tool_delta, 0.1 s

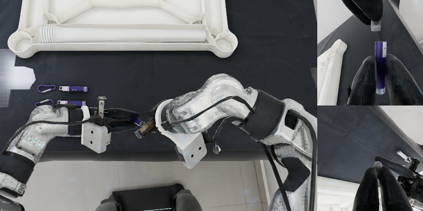R 0 568 117, -38 92 8, -70 -23 -67, 3. L -39 605 132, 93 35 11, -11 56 -82, 12. Camera 719, 3 96 26, 100 -3 0

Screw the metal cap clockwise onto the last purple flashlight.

R502501504499499500497 L500500500500500500488
